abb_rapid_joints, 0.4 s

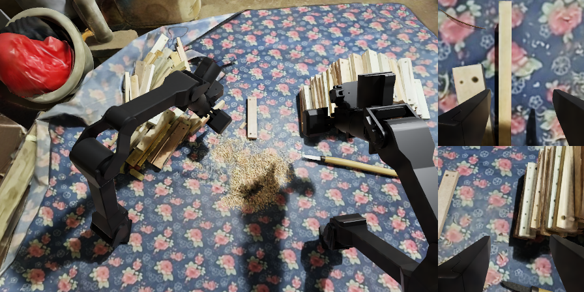R joints 9 63 61 -49 0 0, 292 -261 202, 61 11 -79, 17 -99 0, 45. L joints -33 113 85 -44 3 8, 364 61 58, 23 -21 -95, -66 -75 1, 49. Camera -40 4 781, 38 3 -93, 3 -100 -1
T_ROB_R: MoveAbsJ [9.3,63.2,60.5,-49.2,-0.3,-0.5], vmax, fine, tool0;
T_ROB_R: g_MoveTo 44.8;
T_ROB_L: MoveAbsJ [-33.3,113.5,85.3,-44.3,2.9,7.5], vmax, fine, tool0;
T_ROB_L: g_MoveTo 48.7;

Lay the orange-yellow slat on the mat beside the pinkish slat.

T_ROB_R: g_MoveTo 44.9;
T_ROB_L: MoveAbsJ [-35.3,114.9,81.6,-38.9,2.0,5.6], vmax, fine, tool0;
T_ROB_L: g_MoveTo 50.1;
